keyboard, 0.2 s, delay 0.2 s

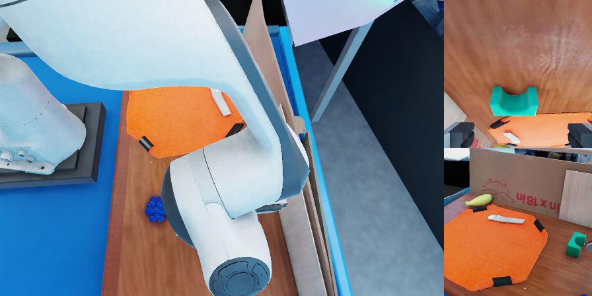R 3 563 209, -7 73 68, -100 -1 -10, 78. Camera 631, 1 89 46, 100 -1 0

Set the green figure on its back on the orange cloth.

-
